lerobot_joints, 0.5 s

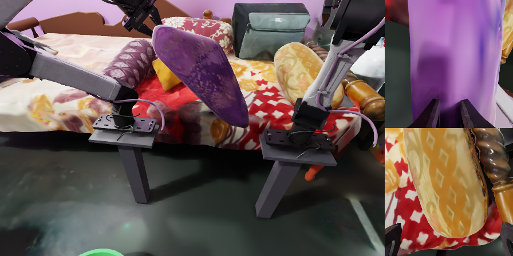R joints -25 70 87 -76 -5 -10, 249 -381 737, 50 -14 -86, -24 -97 1, 88. L joints -46 39 70 -82 16 -79, 65 146 725, 22 -62 -75, 38 -65 65, 17. Camera -480 4 875, 76 8 -65, 12 -99 2
{"right_j1.pos": -25.2, "right_j2.pos": 69.7, "right_j3.pos": 86.9, "right_j4.pos": -76.4, "right_j5.pos": -5.0, "right_j6.pos": -9.9, "right_grip.pos": 99, "left_j1.pos": -45.7, "left_j2.pos": 38.7, "left_j3.pos": 69.5, "left_j4.pos": -82.1, "left_j5.pos": 15.8, "left_j6.pos": -79.3, "left_grip.pos": 19}

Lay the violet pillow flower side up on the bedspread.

{"right_j1.pos": -25.2, "right_j2.pos": 69.7, "right_j3.pos": 86.9, "right_j4.pos": -76.4, "right_j5.pos": -5.0, "right_j6.pos": -9.9, "right_grip.pos": 100, "left_j1.pos": -36.2, "left_j2.pos": 48.8, "left_j3.pos": 61.9, "left_j4.pos": -65.8, "left_j5.pos": 22.2, "left_j6.pos": -76.3, "left_grip.pos": 0}
